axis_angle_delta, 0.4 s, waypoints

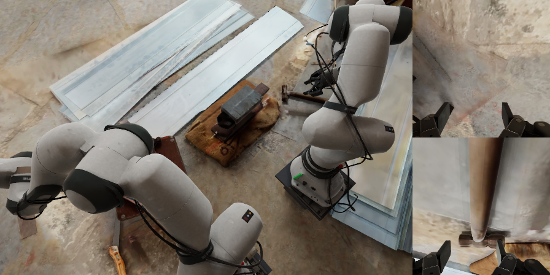R 318 -668 79, 50 32 -81, -61 79 -7, 66. L 575 518 180, -3 -31 -95, 93 35 -14, 73. Camera -11 314 1221, 35 -30 -89, -64 -77 1

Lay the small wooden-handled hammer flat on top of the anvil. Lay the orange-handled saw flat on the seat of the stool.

right position: -0.7 0.3 -0.3; rotation: 0.69 0.49 -0.53 3.8; gripper: 6.6
left position: -8.8 4.0 -3.0; rotation: 0.34 0.33 0.88 22.4; gripper: 7.2
